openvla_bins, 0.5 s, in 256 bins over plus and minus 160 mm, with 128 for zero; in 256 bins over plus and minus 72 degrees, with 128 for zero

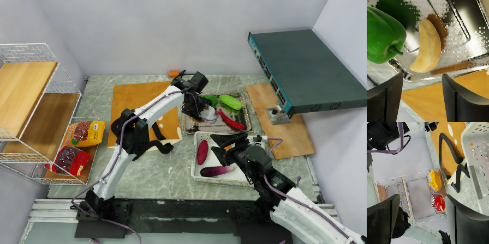R 117 74 773, -45 -56 70, 12 74 66, 59. L 54 -61 993, 35 32 88, -53 84 -9, 49. Camera 888, -2 -55 -84

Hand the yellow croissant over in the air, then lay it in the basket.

128 128 129 128 128 128 169 128 128 128 128 128 128 140
